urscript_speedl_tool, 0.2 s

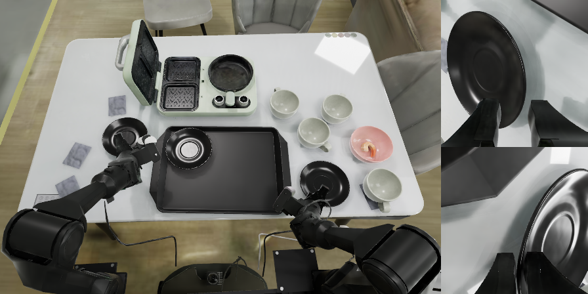R 266 833 225, 35 77 53, 45 -64 63, 5. L -296 793 363, -25 77 58, 31 63 -71, 20. Camera 856, -1 90 44, 100 1 0

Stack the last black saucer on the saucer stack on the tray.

speedl(in_tool([-0.002, 0.055, -0.079, 0.00, 0.00, -0.02]), a=5) # right
rq_move(255) # right
speedl(in_tool([0.000, 0.000, 0.000, 0.00, 0.00, 0.00]), a=5) # left
rq_move(193) # left
